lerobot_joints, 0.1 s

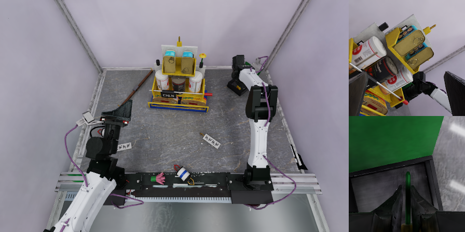R joints 1 144 121 -39 40 53, 568 -388 34, 36 -64 -67, -88 -47 -2, 5. L joints -16 20 11 27 -9 -58, 255 233 301, 95 -10 29, -30 -46 84, 84. Camera -108 16 857, 49 3 -87, 1 -100 -3
{"right_j1.pos": 0.7, "right_j2.pos": 144.2, "right_j3.pos": 120.7, "right_j4.pos": -38.7, "right_j5.pos": 40.2, "right_j6.pos": 52.8, "right_grip.pos": 6, "left_j1.pos": -16.0, "left_j2.pos": 20.3, "left_j3.pos": 11.3, "left_j4.pos": 26.6, "left_j5.pos": -9.2, "left_j6.pos": -57.6, "left_grip.pos": 99}

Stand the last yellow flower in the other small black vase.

{"right_j1.pos": 0.7, "right_j2.pos": 140.4, "right_j3.pos": 121.1, "right_j4.pos": -39.1, "right_j5.pos": 40.4, "right_j6.pos": 52.7, "right_grip.pos": 0, "left_j1.pos": -16.0, "left_j2.pos": 20.3, "left_j3.pos": 11.3, "left_j4.pos": 26.6, "left_j5.pos": -9.2, "left_j6.pos": -57.6, "left_grip.pos": 99}
